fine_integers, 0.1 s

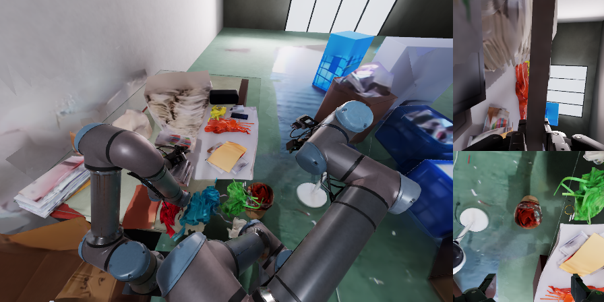R 374 -339 421, 48 1 -88, -1 100 0, 88. L 586 215 178, 89 -36 -27, 27 -4 96, 21. Camera -129 -55 923, 69 3 -72, 5 -100 1
37401,-33876,42137,-155,26384,45,8752,58573,21550,17761,15546,11183,7769,2108

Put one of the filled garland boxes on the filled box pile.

37401,-33877,42139,-155,26384,45,8755,51193,28719,18239,15459,11131,7280,3
